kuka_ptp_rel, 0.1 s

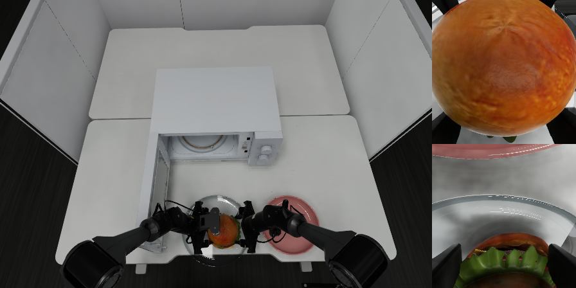R joints 38 102 -46 42 29 92, 216 -50 42, -1 44 -90, -100 1 1, 76. L joints -34 98 -42 -50 28 101, 216 52 56, 0 -46 -89, -100 1 -1, 75. Camera 58 17 995, 46 1 -89, -2 -100 -2

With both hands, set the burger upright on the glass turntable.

R: PTP_REL {A1 -0.92, A2 -1.26, A3 0.53, A4 -1.75, A5 1.10, A6 0.92}
R: GRIP(87.4)
L: PTP_REL {A1 1.20, A2 -1.21, A3 0.36, A4 1.87, A5 1.16, A6 -1.19}
L: GRIP(87.7)
